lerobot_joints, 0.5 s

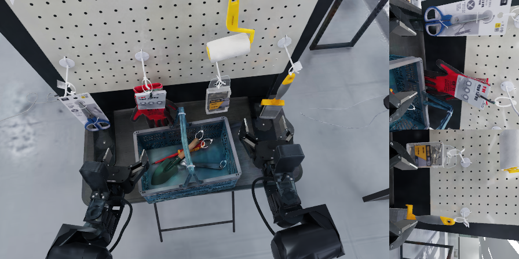R joints 16 -5 4 -119 -5 15 -9, 503 -233 305, 100 -5 -7, -5 -100 1, 89. L joints 10 12 -13 -109 17 22 4, 505 127 207, 92 -25 -29, -22 -96 14, 96. Camera 213 -21 920, 42 -6 -91, -13 -99 0
{"right_j1.pos": 16.1, "right_j2.pos": -5.0, "right_j3.pos": 4.1, "right_j4.pos": -119.0, "right_j5.pos": -4.8, "right_j6.pos": 15.2, "right_j7.pos": -8.7, "right_grip.pos": 83, "left_j1.pos": 9.9, "left_j2.pos": 11.5, "left_j3.pos": -12.7, "left_j4.pos": -108.6, "left_j5.pos": 16.6, "left_j6.pos": 22.3, "left_j7.pos": 3.8, "left_grip.pos": 90}

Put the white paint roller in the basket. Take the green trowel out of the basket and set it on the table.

{"right_j1.pos": 3.5, "right_j2.pos": -8.2, "right_j3.pos": 9.1, "right_j4.pos": -140.6, "right_j5.pos": -11.7, "right_j6.pos": 45.6, "right_j7.pos": -16.6, "right_grip.pos": 52, "left_j1.pos": -7.6, "left_j2.pos": 4.4, "left_j3.pos": -21.5, "left_j4.pos": -103.6, "left_j5.pos": 26.2, "left_j6.pos": 57.9, "left_j7.pos": 19.7, "left_grip.pos": 80}
